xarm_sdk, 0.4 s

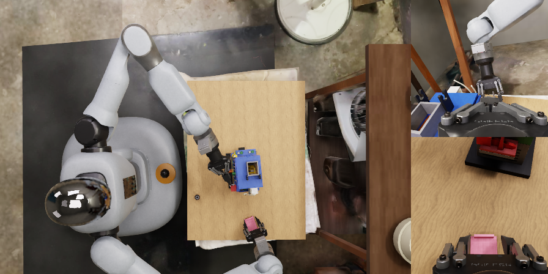R 545 -244 36, -10 48 -87, 98 22 1, 48. L 460 -48 285, 35 -83 -43, -93 -26 -25, 0. Camera 343 132 1992, 2 1 -100, 99 -12 2
right.set_servo_cartesian([545.3, -244.1, 35.8, 179.5, -29.6, 103.0])
right.set_gripper_position(398)
left.set_servo_cartesian([459.6, -47.5, 284.9, -150.0, -60.3, -100.9])
left.set_gripper_position(0)

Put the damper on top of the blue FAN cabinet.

right.set_servo_cartesian([543.0, -241.8, 33.3, 179.5, -29.3, 103.0])
right.set_gripper_position(0)
left.set_servo_cartesian([459.6, -47.4, 284.7, -149.9, -60.3, -101.1])
